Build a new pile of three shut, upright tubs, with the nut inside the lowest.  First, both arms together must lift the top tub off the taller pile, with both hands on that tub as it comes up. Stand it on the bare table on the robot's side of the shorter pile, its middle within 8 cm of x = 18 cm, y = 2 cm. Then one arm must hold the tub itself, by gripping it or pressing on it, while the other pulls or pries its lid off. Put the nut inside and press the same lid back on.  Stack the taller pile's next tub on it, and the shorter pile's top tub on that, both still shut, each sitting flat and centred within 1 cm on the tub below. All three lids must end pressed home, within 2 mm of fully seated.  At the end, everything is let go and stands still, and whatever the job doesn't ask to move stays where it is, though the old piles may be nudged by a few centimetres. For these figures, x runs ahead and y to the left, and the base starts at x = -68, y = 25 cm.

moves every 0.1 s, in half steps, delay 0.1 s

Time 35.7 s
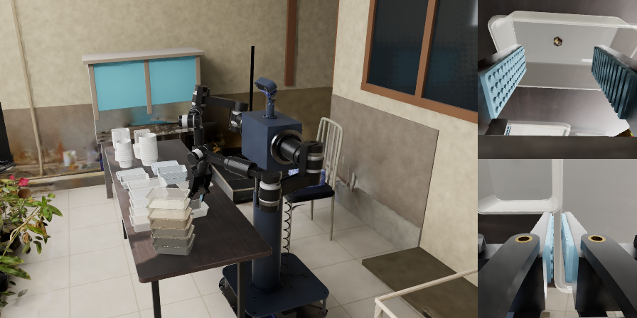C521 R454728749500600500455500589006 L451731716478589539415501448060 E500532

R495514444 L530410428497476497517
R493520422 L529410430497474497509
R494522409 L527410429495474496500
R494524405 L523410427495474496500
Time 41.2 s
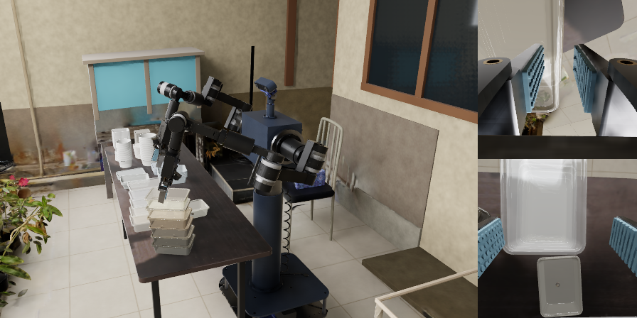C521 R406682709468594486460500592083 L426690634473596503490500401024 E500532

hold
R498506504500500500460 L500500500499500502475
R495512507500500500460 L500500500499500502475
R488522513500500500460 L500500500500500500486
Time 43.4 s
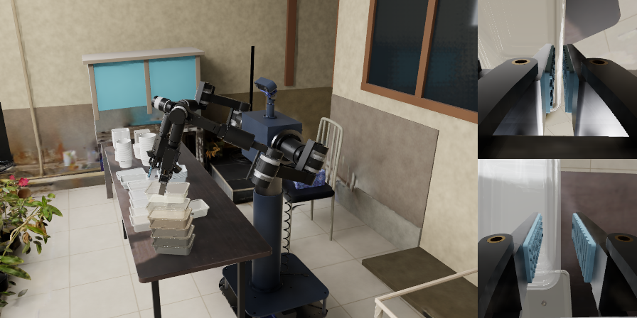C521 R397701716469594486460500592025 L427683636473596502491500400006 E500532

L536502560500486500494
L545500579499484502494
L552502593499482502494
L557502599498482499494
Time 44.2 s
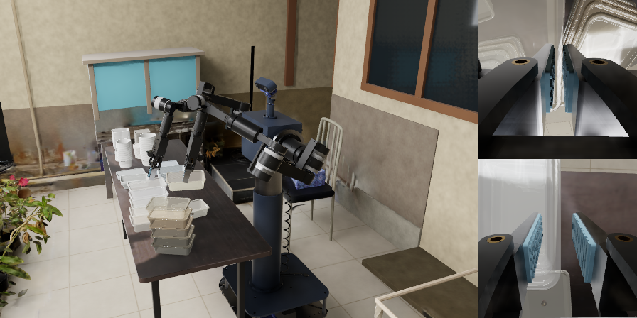C521 R397701716469594486460501592025 L447685672473596494520500402006 E500532

L522550587498480499494
L511566584500482500494
L501578581500482500494
L500572569498484499494
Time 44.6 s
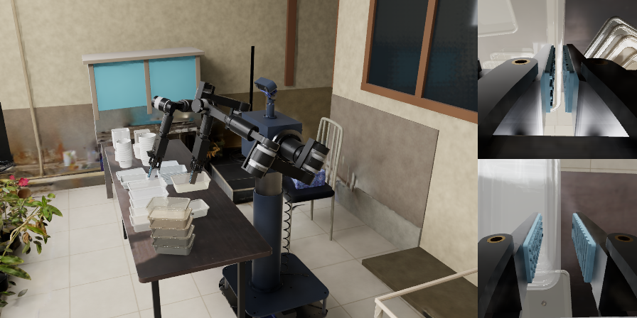C521 R397701716469594486460501592025 L451697690474596490536500407006 E500532

L500562558498488499494
L498544540500490500494
L500528526500494500494
L499512513
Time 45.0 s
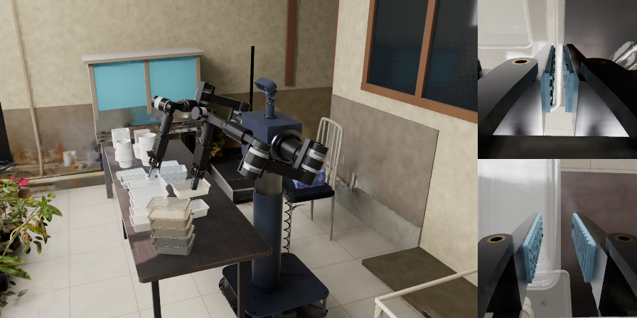C521 R397701716469594486460501592025 L450708701475596487544499410006 E500532

L500504504
hold
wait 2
L498510506
L497522512
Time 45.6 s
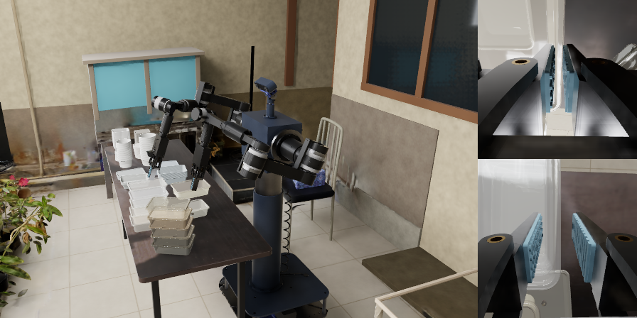C521 R397701716469594486460501592025 L450709702475596487545499411006 E500532

L494542526
L492560536
L492568540
L492568540
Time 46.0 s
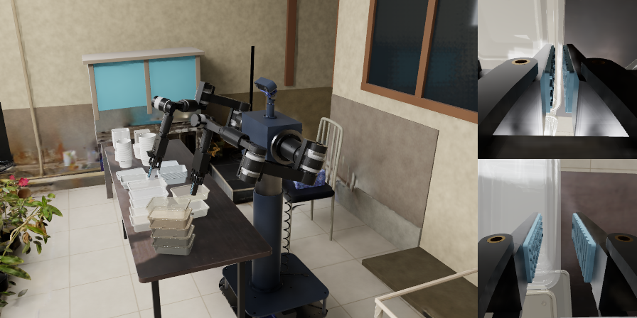C521 R397701716469594486460501592025 L449719708475596487545499411006 E500532

L494556530
L498546521
L498532510
L500522504
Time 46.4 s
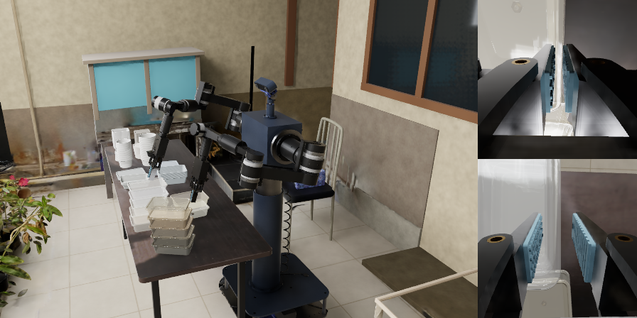C521 R397701716469594486460501592025 L447730713475596487545499411006 E500532

L500512500
L500508500
L500504500500498500514
L500502500500498500508
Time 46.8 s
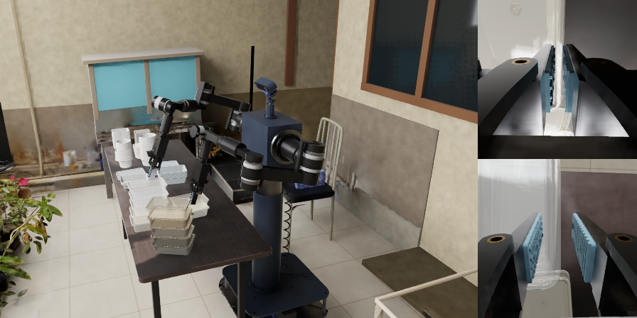C521 R397701716469594486460501592025 L447733714475596487545499411006 E500532

L500500500500500500506
hold
hold
hold
R500500500500500500474
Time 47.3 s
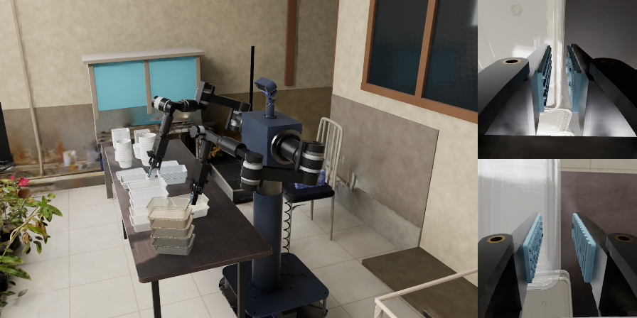C521 R397701716469594486460501592025 L447733714475596487546499411012 E500532

R500500500500500500474
R500500500500500500486
R500500500500500500494
R500500500500500500494
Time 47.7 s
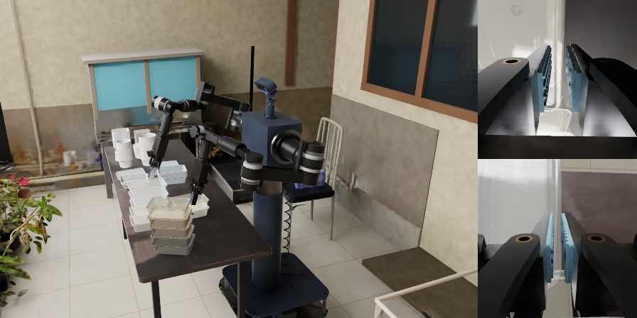C521 R397701716469594486460501592006 L447733714475596487546499411012 E500532

R500500500500500500494
L503494499
L503488499
L515470485
L529456473
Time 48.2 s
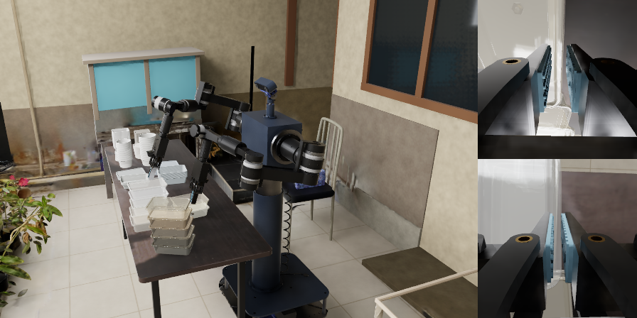C521 R397701716469594486460501592006 L448731713475596487546500411012 E500532

R500492500 L541454448500500500540
R500486500 L552454431500500500540
R500476500 L553460414500500500540
R500466500 L553468407500500500540
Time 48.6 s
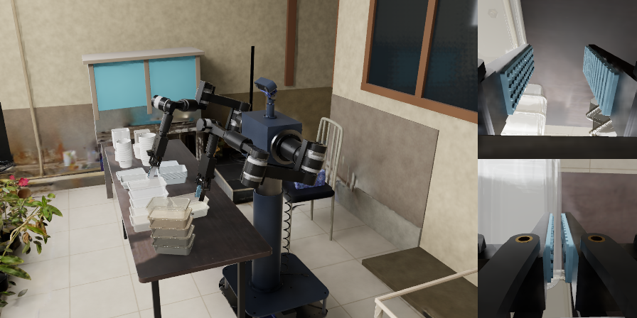C521 R397699717469594486461501592006 L458721702475596487545499411047 E500532

R501472498 L550472410500498500530
R501480498 L546474415500498500519
R500490500 L531480439501498503506
L520486461
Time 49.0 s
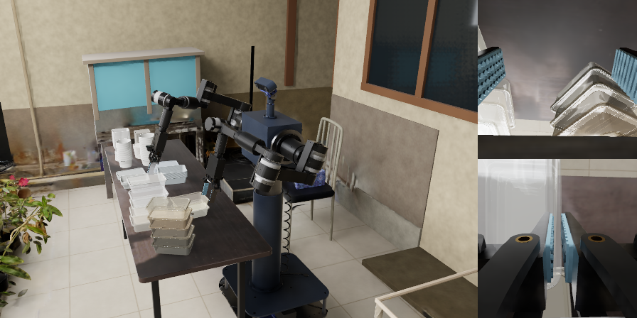C521 R397694717469594486461501592006 L468716684475596487546499411082 E500532

L510494480
L502500496
hold
hold
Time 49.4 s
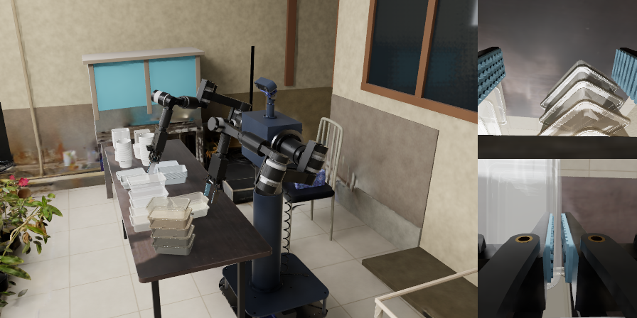C521 R397694716469594486461501592006 L470714680475596487547500412082 E500532

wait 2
R511500505
R524502510
R544502520
R558502528500498500494
R575502538500494500494
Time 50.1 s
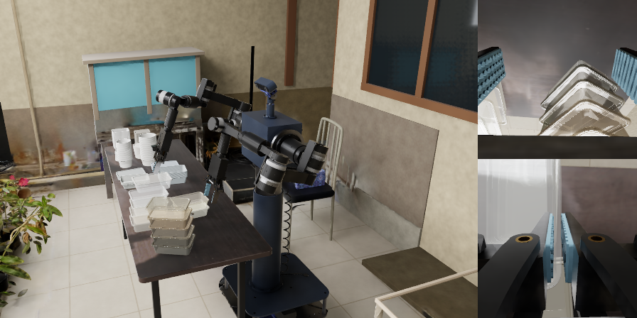C521 R405694719469594486460501592006 L470714680475596487547500412082 E500532

R590504544
R593504547500496500494
R594502545
R580502537500496500494
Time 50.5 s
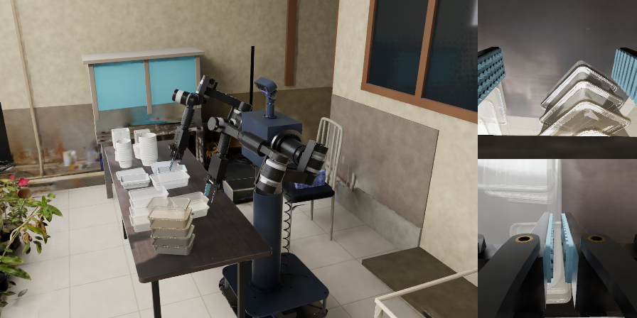C521 R425695728470594485457501590006 L470714680475596487547500412082 E500532

R567502532
R545500523
R529500514500498500494
R514500508
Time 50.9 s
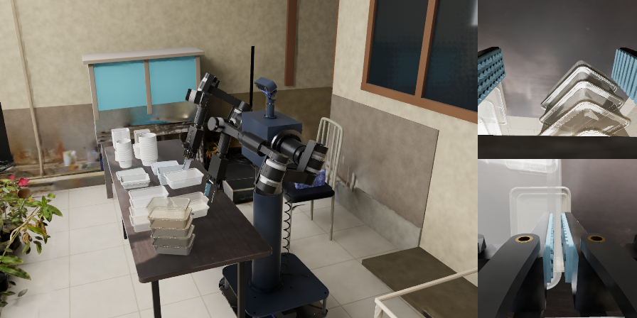C521 R438696734470594485455500589006 L470714680475596487547500411082 E500532

hold
hold
hold
R500512504
R502524510
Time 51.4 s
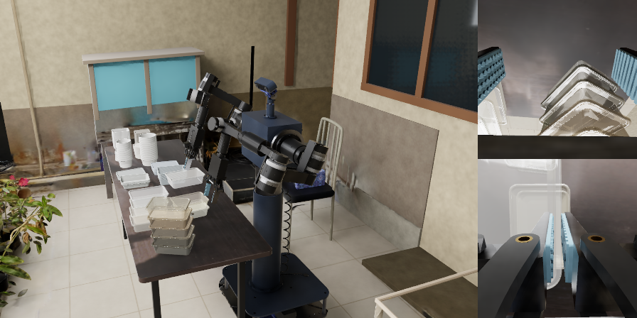C521 R439696735470594484455500589006 L470714680475596487547500412082 E500532

R508546518
R512566524
R512574529
R511576531
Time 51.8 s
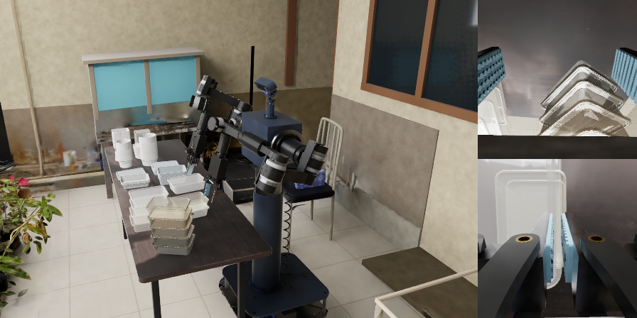C521 R441707739470594484455500589006 L470714680475596487547500412082 E500532

R508564523
R507550516
R503534508
R501522503
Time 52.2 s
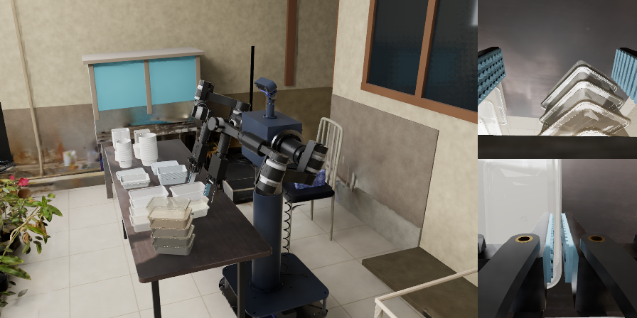C521 R442719744470594485455500589006 L470714680475596487547500411082 E500532

R502514501
R500510500
R500504500500500500514
R500502500500500500508
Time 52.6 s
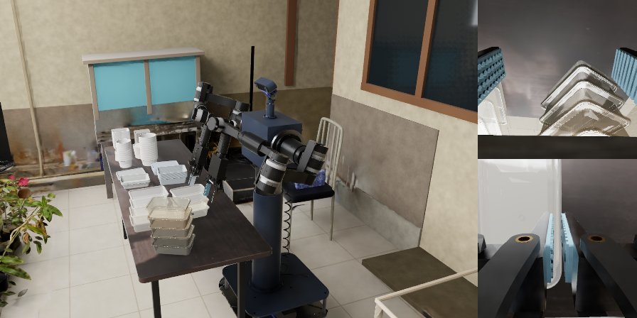C521 R442722744470594485455500589006 L470714680475596487547500411082 E500532

R500500500500500500506
hold
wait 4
R500492500
R500482500
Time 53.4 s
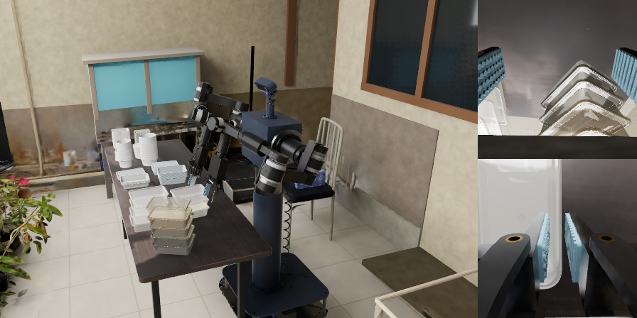C521 R442722744470594485455500589013 L470714680475596487547500411082 E500532

R506454502500500500540
R509432504500500500540
R511420505499500502540
R513414505499500502540
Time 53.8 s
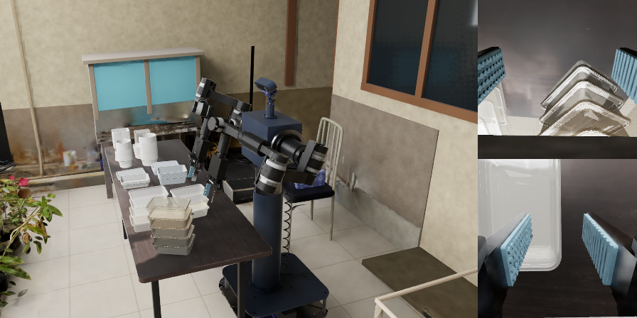C521 R444711745470594484455501589049 L470714680475596487547500411082 E500532

R509434504500500500529
R506456502500500500516
R504480502
R500496500
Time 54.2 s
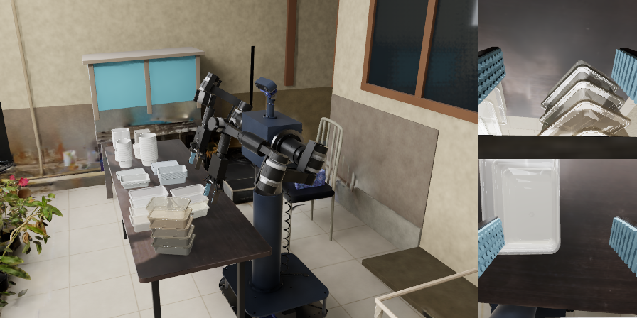C521 R446699745470594484455501589083 L470714680475596487547500411082 E500532

hold
hold
hold
hold
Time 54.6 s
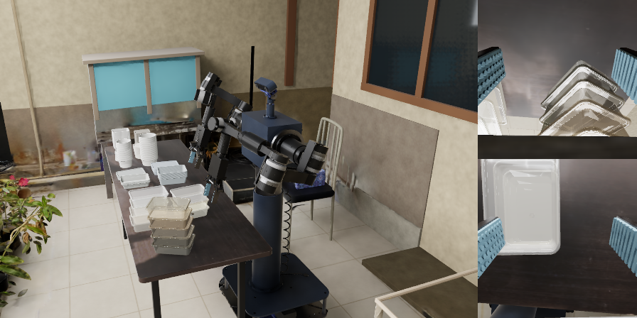C521 R446698745469594484455501589083 L470714680475596487547500411082 E500532

hold
hold
hold
hold
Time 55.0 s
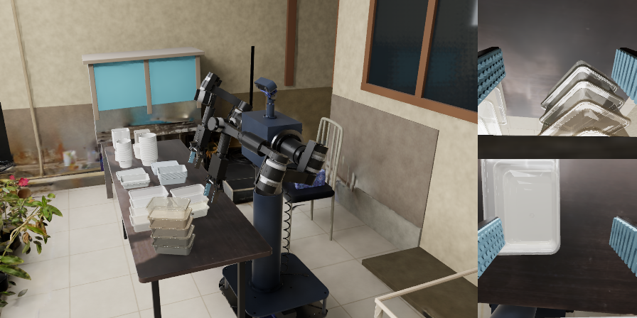C521 R446698745469594484455501589083 L470714680475596487547500411082 E500532

hold
hold
hold
hold
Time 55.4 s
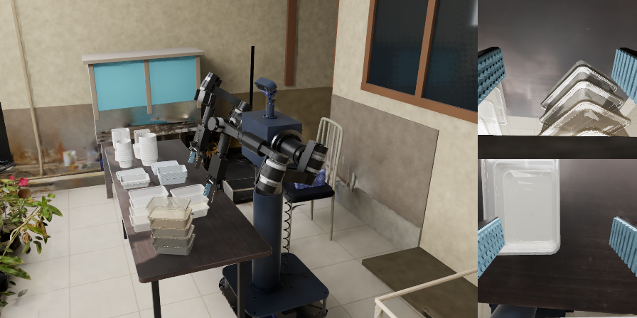C521 R446698745470594484455501589083 L470714680475596487547500411082 E500532

done
